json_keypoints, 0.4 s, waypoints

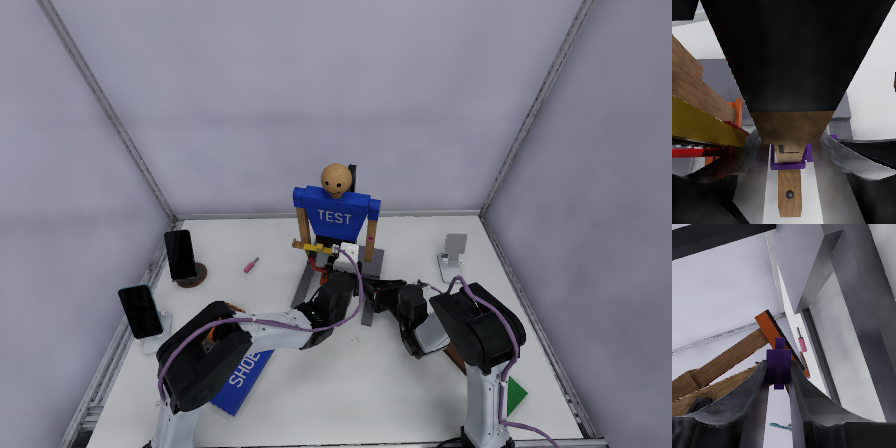R 427 -111 65, 88 39 -27, -32 8 -94, 15. L 425 -61 139, 96 -25 -16, -25 -97 1, 29. Camera -79 -18 836, 69 -1 -72, -2 -100 0
{"right": {"points": [320.7, -157.0, 97.1, 432.3, -112.1, 81.9, 421.0, -109.2, 48.5]}, "left": {"points": [310.6, -31.2, 157.6, 419.3, -84.4, 139.0, 431.4, -37.2, 138.5]}}

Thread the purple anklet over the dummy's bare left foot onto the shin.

{"right": {"points": [309.2, -153.5, 115.5, 421.6, -112.2, 103.1, 417.2, -110.9, 83.6]}, "left": {"points": [309.6, -30.1, 156.9, 419.8, -75.9, 137.0, 427.9, -45.5, 136.6]}}
